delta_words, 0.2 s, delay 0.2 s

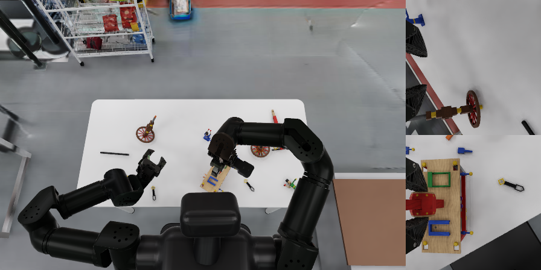R 59 1161 307, -1 100 0, -51 0 -86, 35. L -221 1193 383, 13 71 70, -78 -36 51, 41. Camera 1346, -1 93 37, 100 1 0

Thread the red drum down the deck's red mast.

R left 1 down 4 tipaway 0 close 35 L right 0 open 1
